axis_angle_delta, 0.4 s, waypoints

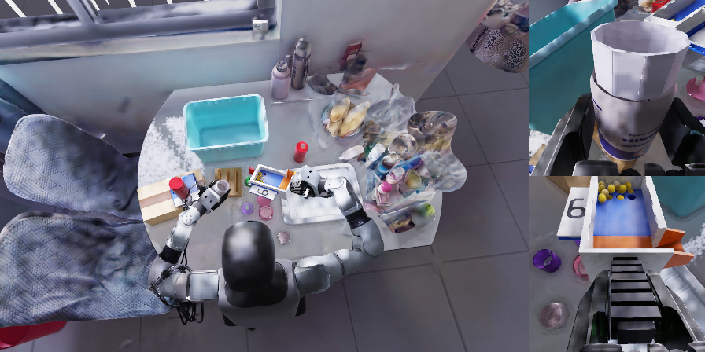R 294 -144 163, 30 72 -63, 87 -47 -12, 22. L 322 103 148, 71 -64 -29, -70 -64 -32, 46. Camera -21 -20 1068, 37 -2 -93, -8 -100 -1

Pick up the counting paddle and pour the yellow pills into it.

right position: 0.5 -0.5 0.3; rotation: 0.48 0.66 0.58 1.7; gripper: 0.0
left position: -1.3 0.5 -1.6; rotation: -0.90 0.44 0.05 4.8; gripper: 0.0
